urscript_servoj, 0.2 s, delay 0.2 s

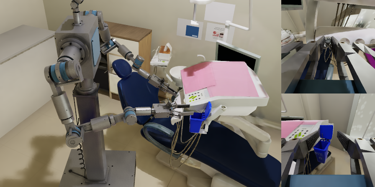R joints 105 -76 -105 -90 9 16 9, 635 -210 1180, 97 22 -10, 22 -97 -1, 59. L joints -93 -60 140 -96 -139 -32 102, 589 266 968, 85 -25 -46, -25 -97 5, 19. Torso joints 248. Base. Camera 408 -1507 2172, -4 82 -56, 100 4 0
servoj([1.8334, -1.3301, -1.8409, -1.5641, 0.1600, 0.2838, 0.1501]) # right
rq_move(95) # right
servoj([-1.6181, -1.0426, 2.4485, -1.6721, -2.4286, -0.5508, 1.7888]) # left
rq_move(204) # left
set_torso([0.248])
set_base([0.000, 0.000, 0.0000])

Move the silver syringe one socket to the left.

rq_move(91) # right
rq_move(162) # left
set_base([0.000, 0.000, 0.0003])
